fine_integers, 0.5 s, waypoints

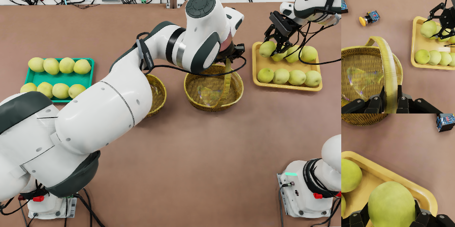R 605 -457 72, -19 34 -92, 93 37 -5, 70. L 406 -193 272, 19 -42 -89, -4 -91 42, 21. Camera -53 20 938, 35 1 -94, -1 -100 -1
60470,-45697,7178,-15608,-22900,-2529,7000,40551,-19258,27226,26942,52,2713,2068

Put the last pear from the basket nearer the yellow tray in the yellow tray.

61222,-45727,6565,-15639,-22970,-2523,3019,40549,-19248,27242,26934,48,2719,0
